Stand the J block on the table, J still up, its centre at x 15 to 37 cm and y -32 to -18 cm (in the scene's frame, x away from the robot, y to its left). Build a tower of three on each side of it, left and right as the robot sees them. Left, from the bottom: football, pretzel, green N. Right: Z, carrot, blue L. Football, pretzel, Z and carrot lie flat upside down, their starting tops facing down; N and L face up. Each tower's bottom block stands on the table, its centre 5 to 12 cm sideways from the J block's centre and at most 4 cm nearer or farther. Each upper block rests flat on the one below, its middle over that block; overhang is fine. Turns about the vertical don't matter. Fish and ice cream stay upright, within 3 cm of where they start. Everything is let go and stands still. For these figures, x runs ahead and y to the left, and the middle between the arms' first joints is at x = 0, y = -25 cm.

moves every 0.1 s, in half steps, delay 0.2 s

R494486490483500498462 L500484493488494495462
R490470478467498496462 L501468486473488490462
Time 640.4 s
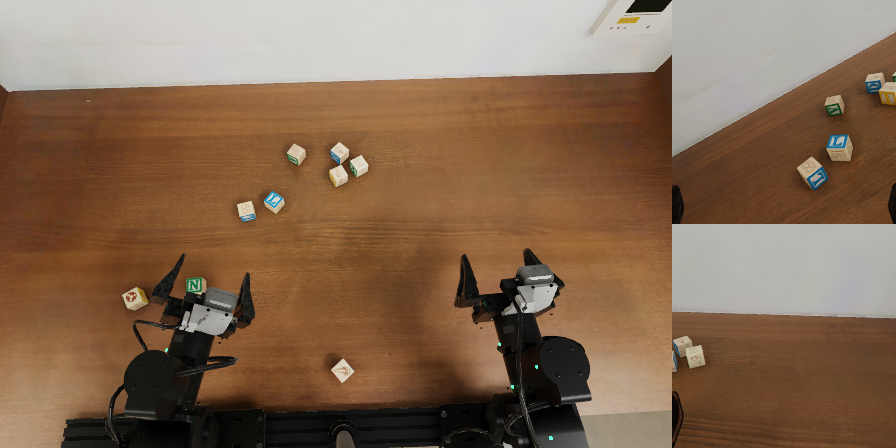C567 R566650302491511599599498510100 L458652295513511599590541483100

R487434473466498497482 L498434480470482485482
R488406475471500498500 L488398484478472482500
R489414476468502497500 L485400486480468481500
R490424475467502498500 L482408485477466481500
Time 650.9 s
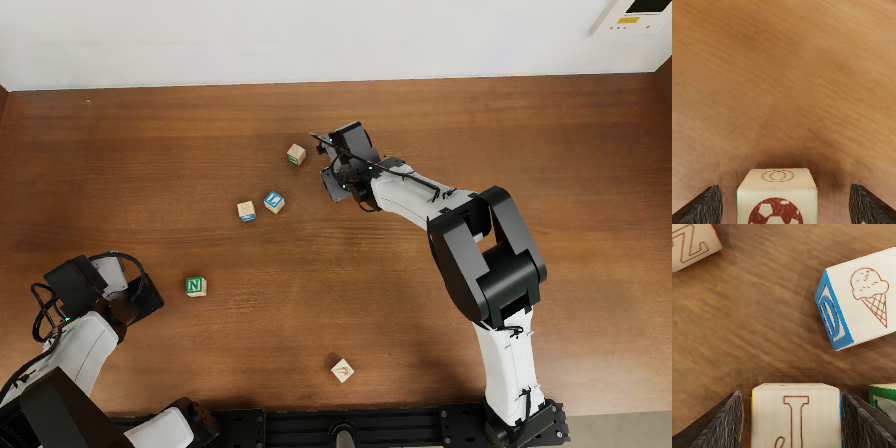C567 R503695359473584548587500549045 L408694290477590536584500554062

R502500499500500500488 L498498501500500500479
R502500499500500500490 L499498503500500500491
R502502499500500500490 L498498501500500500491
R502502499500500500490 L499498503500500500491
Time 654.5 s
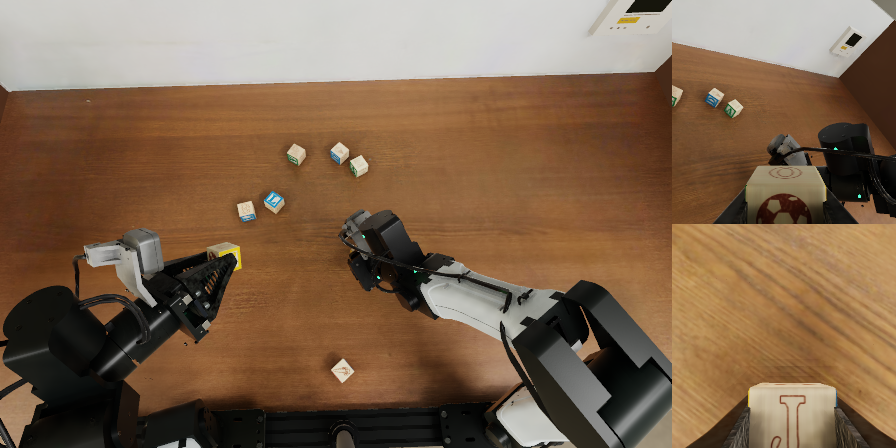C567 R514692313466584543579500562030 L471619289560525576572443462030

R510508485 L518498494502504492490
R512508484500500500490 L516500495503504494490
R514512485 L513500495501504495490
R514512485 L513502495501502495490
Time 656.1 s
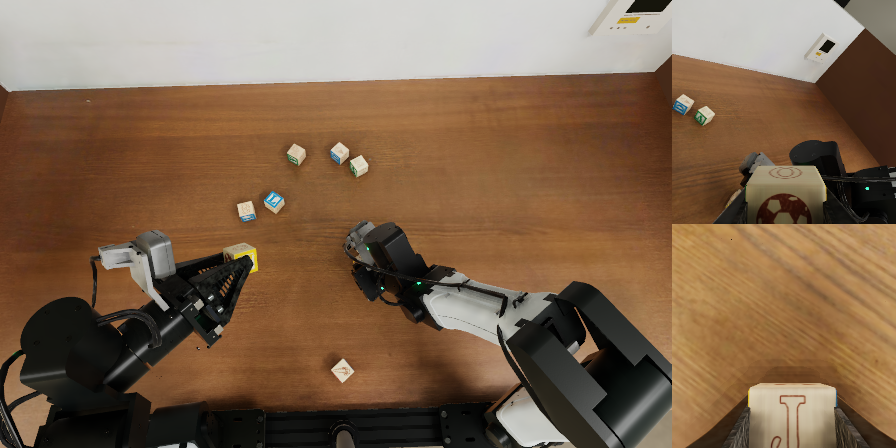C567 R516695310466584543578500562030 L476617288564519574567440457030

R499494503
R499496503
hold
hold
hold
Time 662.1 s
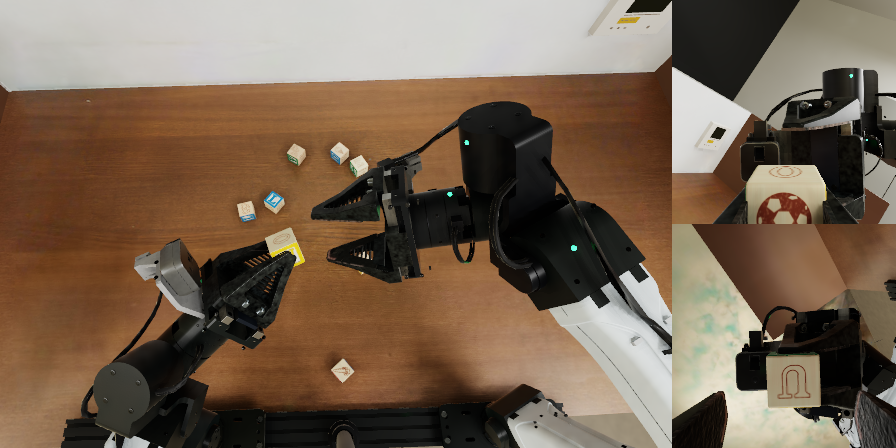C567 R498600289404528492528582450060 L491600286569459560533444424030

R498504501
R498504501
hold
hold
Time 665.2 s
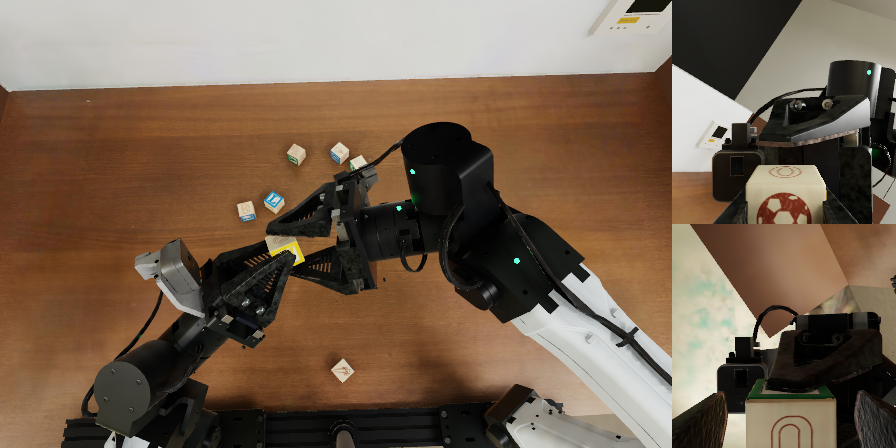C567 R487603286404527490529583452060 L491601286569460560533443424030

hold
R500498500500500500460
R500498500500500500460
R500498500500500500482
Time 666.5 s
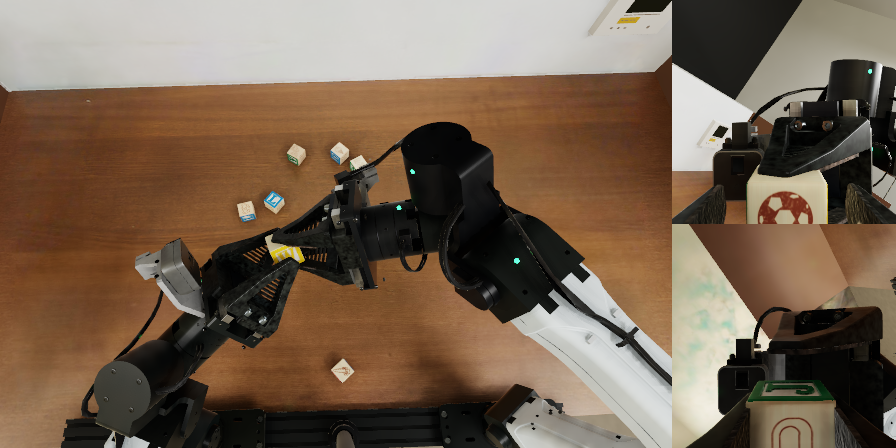C567 R487603286404527490529583451030 L491601286569460560533443425059

R512498505 L477498488
R522496510 L454500476
R534494515 L436504465
R545486518505496504490 L437516458495510499500
R535480508507494508490 L463536473486516499500
R530488508520484502490 L474570499472516512500
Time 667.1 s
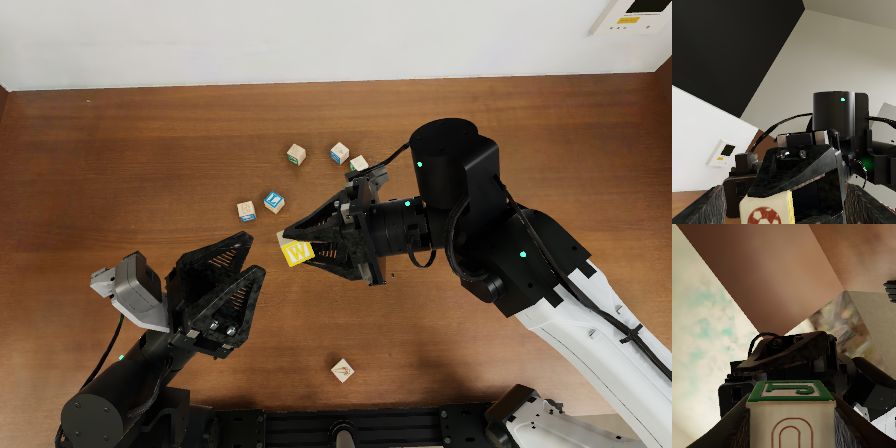C567 R490606289405530492530580447030 L481595282565454561538450422059

R530502508527478494490 L466588517469510522500
R523502512532480495490 L467586526468506521500
R513512515540478498490 L473602541459508521500
R510520513542476497490 L477602544464506525500
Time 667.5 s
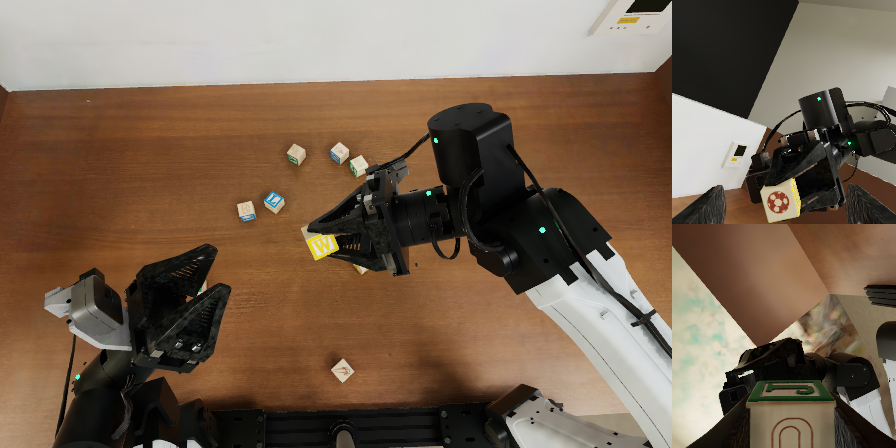C567 R497609292408537489537578450030 L472599281569462562546457422059

R507520512537478497490 L477590541473502525500
R505532516540476493490 L480580537483500531500
R504540519544476488490 L482568536494500538500
R502552524548476486490 L482552533505500545500
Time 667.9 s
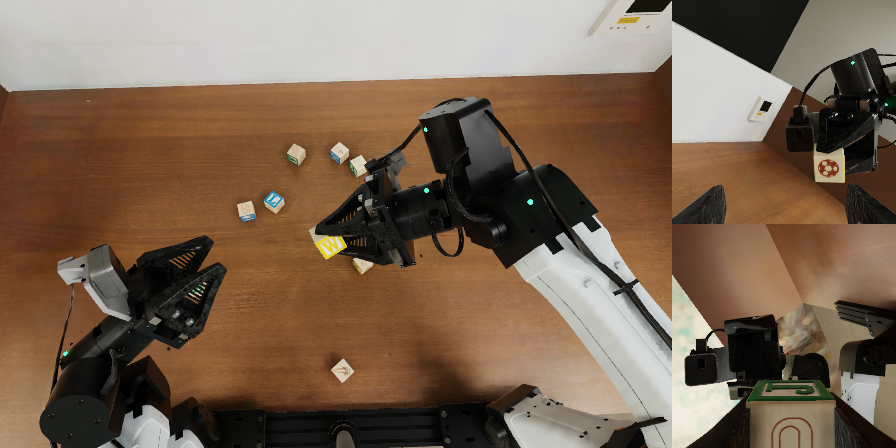C567 R498614293411543485545581462030 L469612287572479566549447430059

R502560527551476484490 L485536530519500549500
R500564523549474481490 L485530527529502555500
R499568522546474480490 L483530531530502556500
R497572518545474478490 L481538539529506562500
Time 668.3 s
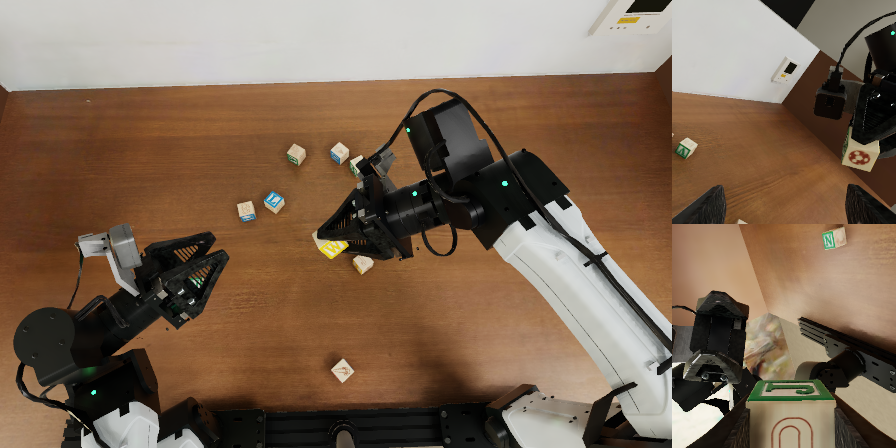C567 R499624296417553484555581482030 L466623294574498567554442439059

R496572516544474477490 L477542548530508568500
R495578515542474476490 L474552559531510574500
R496588514539474475490 L473562562525514576500
R498594513538474474490 L475566561520516574500
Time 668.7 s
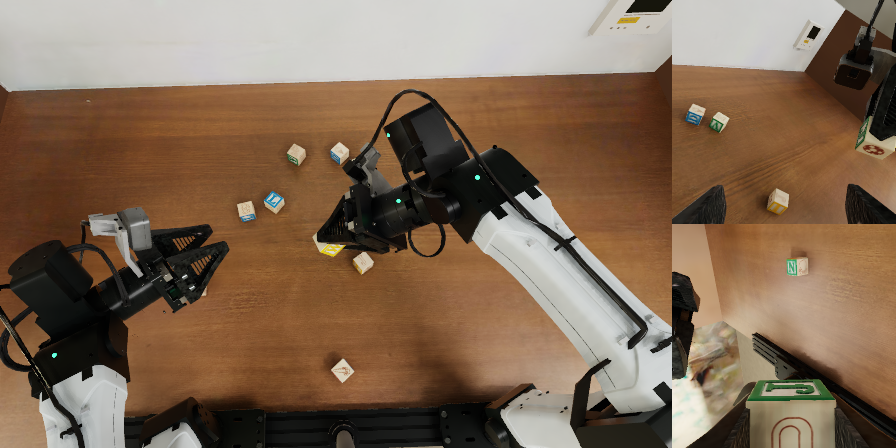C567 R498634299425565488565576506030 L463631300575515564562451439059

R499592510537476472490 L473570562513518571500
R499590510537476472490 L476574558507520568500
R499590510537476472490 L475578556502522563500
R501592509536476470490 L475580553497524559500
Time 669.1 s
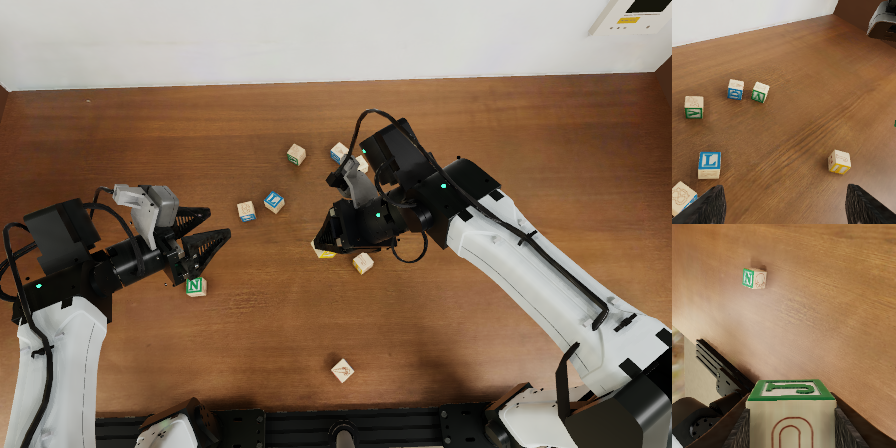C567 R497648302436577494572562530030 L460642310572540557568476431059

R502594508535476468490 L475580553494526557500
R502594508535478468490 L476580551493528555500
R503592510536478470490 L476580551492530553500
R505592509533478469490 L478582550490532550500
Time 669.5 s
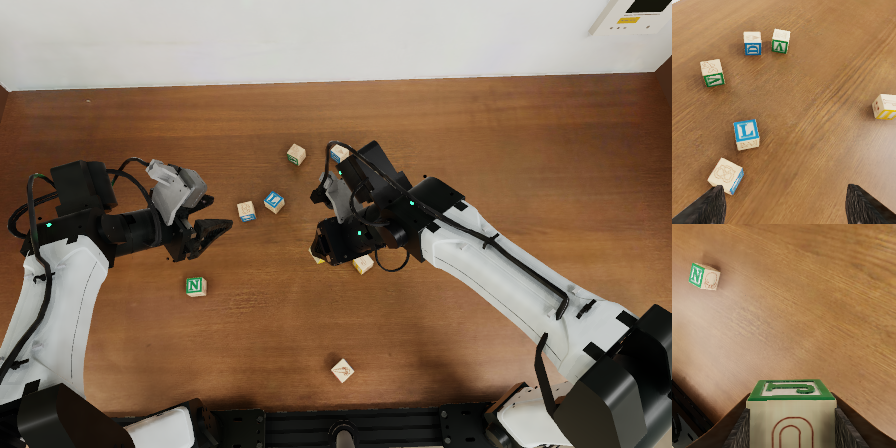C567 R496659304446584502575548546030 L457652318566559547564489424059

R507592508532478468490 L479584547489534548500
R507586505531478470490 L482582541488532544500
R508576502530480471490 L485576534489530537500
R510564501524484474490 L485564527490526531500
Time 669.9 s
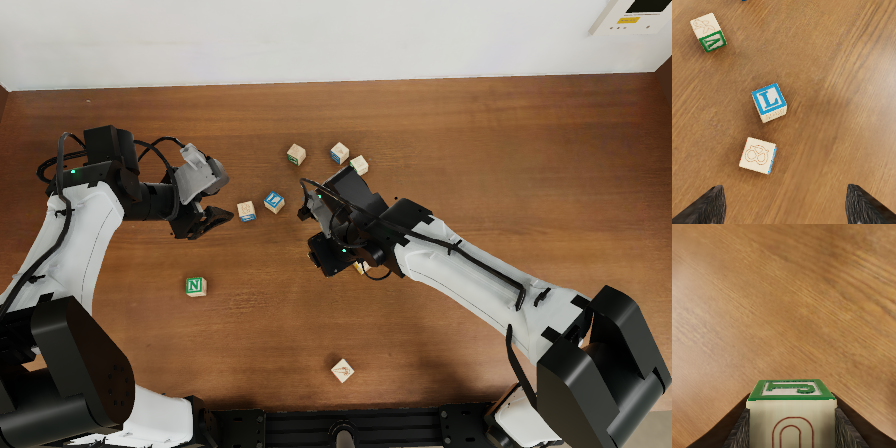C567 R494671306456589512574528561030 L454664326556576532552498414059

R511546498517488481490 L490546515493518520500
R511540498513490483490 L494540510493516516500
R510538497513492486490 L498536508494514513500
R507538496511492487490 L502540508493514511500
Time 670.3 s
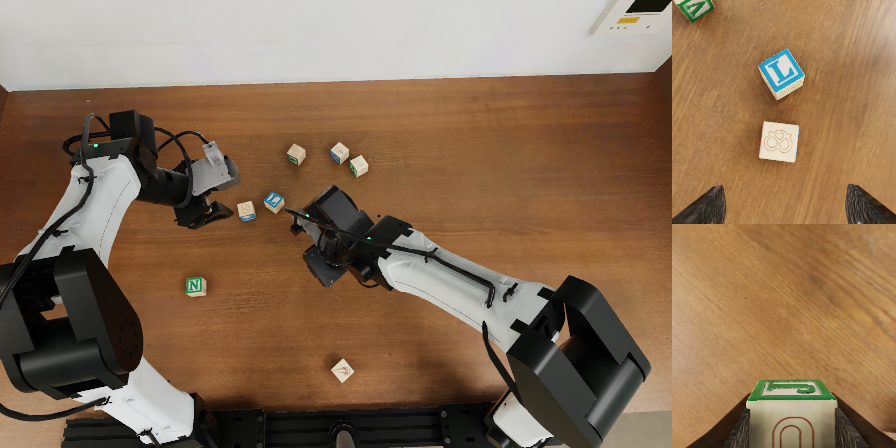C567 R494679306463591520571514569030 L452672330548585523541501409059

R509538492506492487490 L502538503492512509500
R508534493507492489490 L502536503491512508500
R507532492507492489490 L502534503491510508500
R506532490506492490490 L504534502492510507500
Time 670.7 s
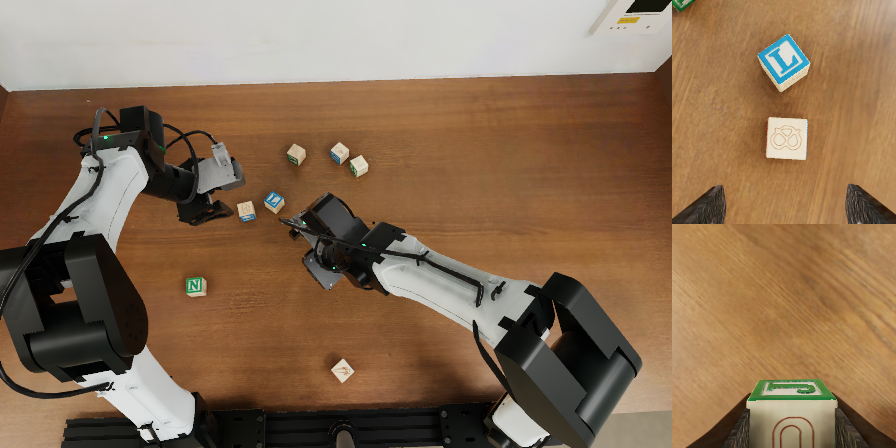C567 R495682307466591524570507571030 L452675332544588519535502406059

R507532492506494490490 L504532502492510507500
R507528492504494491490 L504528500494508506500
R508524491502496492490 L503522498493504504500
R508518491501496495490 L504518495494502501500
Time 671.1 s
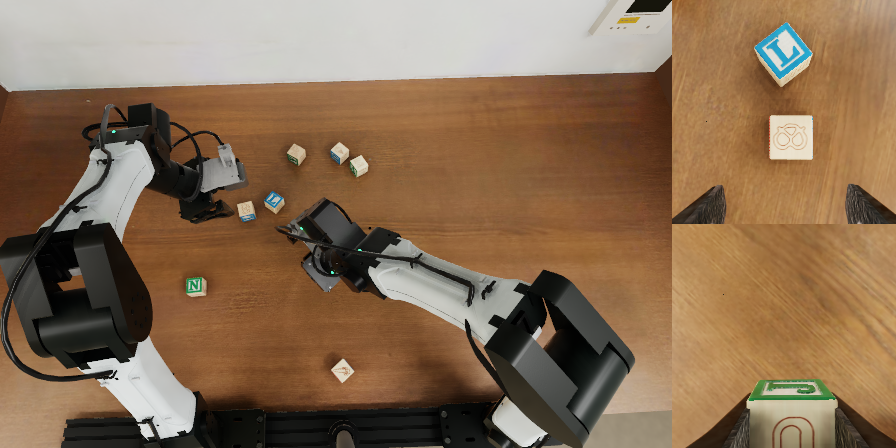C567 R494685308468591526568503573030 L451678333542589515530502405059

R506516490 L504518495
R506516490 L504518495494502501500
R506516490 L504518495493502500500
R504512491 L504516495
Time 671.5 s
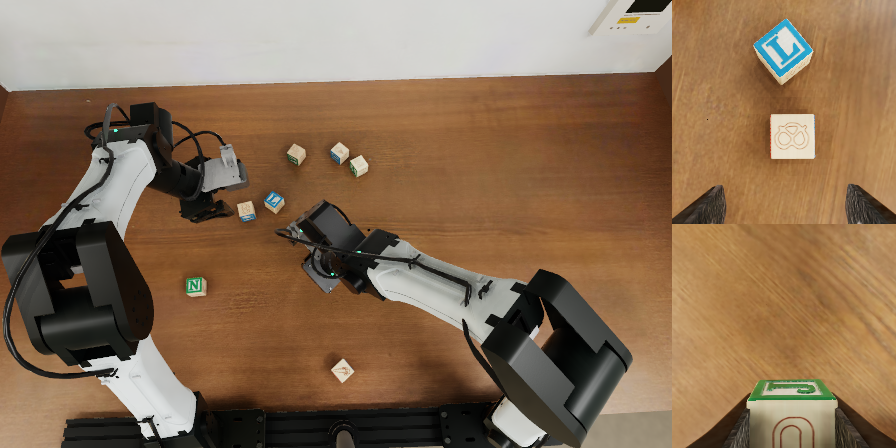C567 R495686307469591527568501574030 L451679333541590514529502404059

R503508494 L503508498
hold
hold
hold
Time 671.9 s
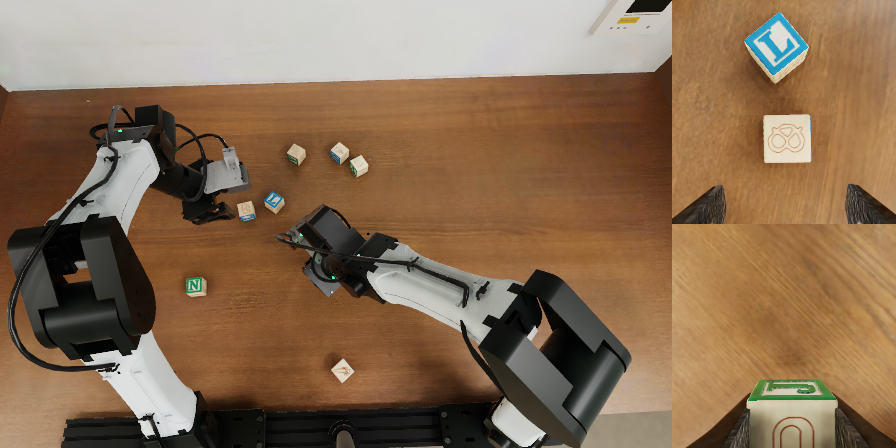C567 R495687306470592527567500574030 L452680333541590512528499404059

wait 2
R494508506 L508514502
R488514511 L516526504502498499500
R490520510 L523542503
R488514511 L525552490495496499500
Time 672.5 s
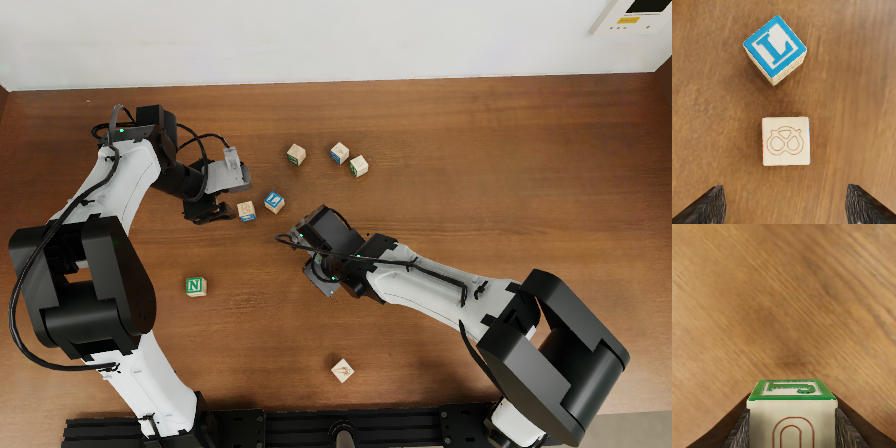C567 R495689306471592526567500575030 L453681335541590513527502404059

R488504511 L523558480489496497500
R492504509 L518552478489496497500
R493500508 L512538481490496499500
R496502505 L510532481492496498500
